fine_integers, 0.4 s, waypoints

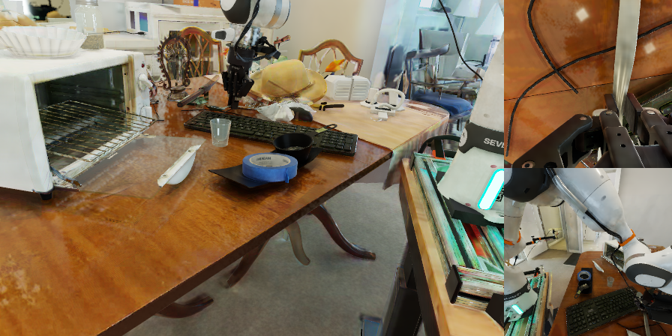R 599 -272 46, 9 9 -99, -83 56 -2, 12. Camera 255 670 307, 25 -87 -42, -95 -31 6
59917,-27177,4582,-14138,26684,640,1167

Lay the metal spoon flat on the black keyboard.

60442,-25945,7761,-14487,27820,110,0
